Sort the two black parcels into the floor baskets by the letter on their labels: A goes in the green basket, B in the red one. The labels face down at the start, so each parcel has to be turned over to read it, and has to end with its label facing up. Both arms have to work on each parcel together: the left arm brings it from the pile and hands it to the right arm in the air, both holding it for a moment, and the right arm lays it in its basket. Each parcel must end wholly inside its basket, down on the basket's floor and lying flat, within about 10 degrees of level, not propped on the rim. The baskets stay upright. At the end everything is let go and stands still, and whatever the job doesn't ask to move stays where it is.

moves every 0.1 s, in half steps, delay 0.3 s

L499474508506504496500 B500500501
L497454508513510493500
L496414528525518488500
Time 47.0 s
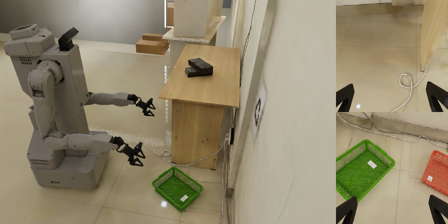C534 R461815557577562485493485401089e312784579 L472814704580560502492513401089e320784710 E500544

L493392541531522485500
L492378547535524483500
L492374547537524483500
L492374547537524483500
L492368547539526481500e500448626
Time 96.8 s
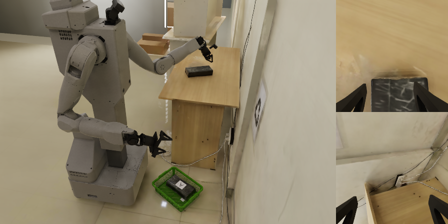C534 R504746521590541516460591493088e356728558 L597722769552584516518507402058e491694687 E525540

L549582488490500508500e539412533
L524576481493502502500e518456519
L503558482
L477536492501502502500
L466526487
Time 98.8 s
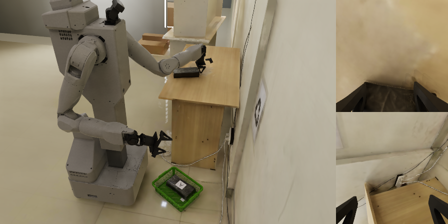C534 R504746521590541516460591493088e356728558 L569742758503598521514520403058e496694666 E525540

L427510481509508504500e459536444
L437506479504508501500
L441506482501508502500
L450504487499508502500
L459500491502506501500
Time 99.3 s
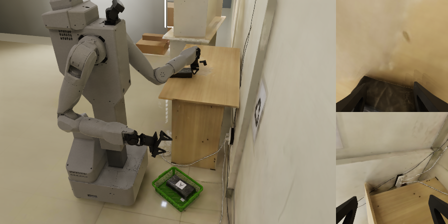C534 R504746521590541516460591493088e356728558 L554742754501595530506530405058e488703654 E525540

L479486492505508497500
L498472491505510495500e476518498
L508444494511518490500e470522503
L511424499516524486500
L492422508522528481500
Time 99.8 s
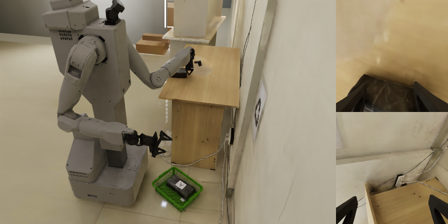C534 R504746521590541516460591493088e356728558 L547741752505595531500531405058e480709649 E525540

L482430506525532478500e428550506
L458460501526534478500e391570513
L438482506530538479500e363578516
L425486509533540476500e346576517
L419482508534544472500e331572521
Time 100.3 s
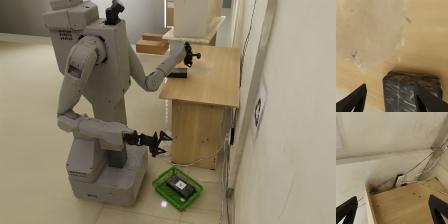C534 R504746521590541516460591493088e356728558 L548722752531585542485548414058e469716650 E525540

L418482503535550468500e313566527
L413480502538554467500e297558533
L402478501542556466500e276550540
L392474502543560462500e258538546
L375474502546562458500e234524552
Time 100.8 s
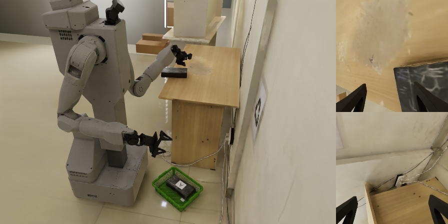C534 R504746521590541516460591493088e356728558 L537720754555569546474567430058e444729654 E525540

L357472501549568455500e212508556
L328476500550570453500e185486555
L299478501550574451500e162462558
L270486501550574451500e143436550
L241496500549574449500e132410545
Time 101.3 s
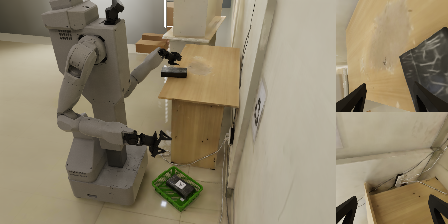C534 R504746521590541516460591493088e356728558 L525719756575551542471582450058e417734659 E525540

L236518498549576447500e140392547
L230540495547578446500e155378552
L243566492545580446500e188374562
L255592489543580447500e222376573
L274598486536576451500e252378583
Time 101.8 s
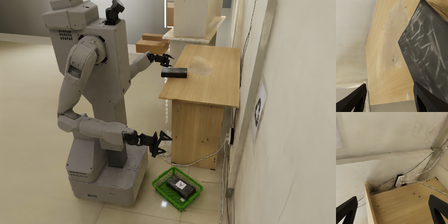C534 R504746521590541516460591493088e356728558 L510721758589533532475593473058e390731664 E525540

L294600483528570456500e285380592
L320582483519558466500e325396582
L352564481511548476500e365414566
L379552487504534486500e402432549
L415538494501520496500e437452529
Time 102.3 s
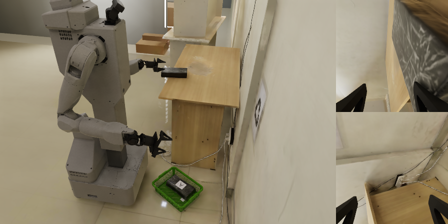C534 R504746521590541516460591493088e356728558 L492730758598511514490599497058e365723670 E525540

L461522500499506504500
L497502495
L510492492
L505496495
L503496497
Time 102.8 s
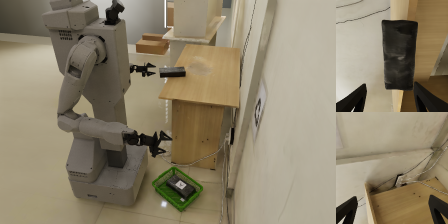C534 R504746521590541516460591493088e356728558 L475738758600506500494600500058e351714677 E525540

L503496497
L503496497
L503496497
hold
hold
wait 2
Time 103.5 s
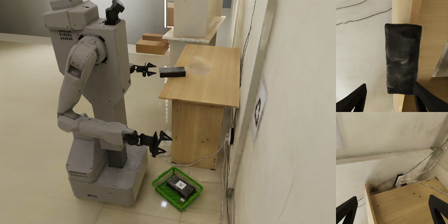C534 R504746521590541516460591493088e356728558 L476738757600505500495600500058e351714677 E525540

L502500501500500500532
L502502499500500500532
L507504498500500500518e477474533
L509506496e473470540
L511512499
L510512509503496503500
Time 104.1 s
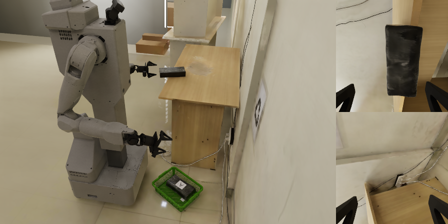C534 R504746521590541516460591493088e356728558 L479738756600503500497600499089e351714678 E525540

L527520499
L545518493e519506522
L550510497e521504528
L548500507
L536494514
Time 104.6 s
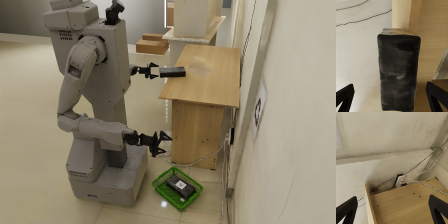C534 R504746521590541516460591493088e356728558 L484742754600505500495600499089e352713683 E525540

L527500507
L513500507
L502502507
L498502506
L497502505
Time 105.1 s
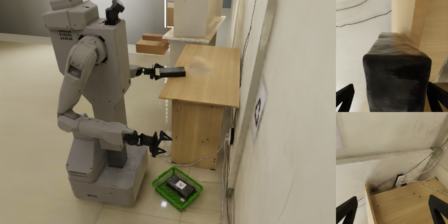C534 R504746521590541516460591493088e356728558 L493742754600504499496600500089e356715686 E525540

L497502503
hold
hold
hold
hold
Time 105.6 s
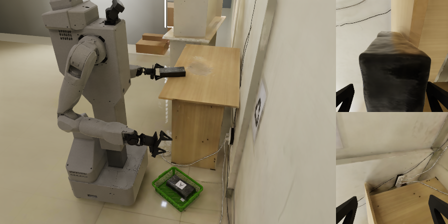C534 R504746521590541516460591493088e356728558 L493742754600505500495600500089e357715687 E525540

L499498502502500501460
L500498500502500501460
L500498500500500500460
L500496500500500500460
L500496500500500500460
L500496500500500500460
L500496500500500500460
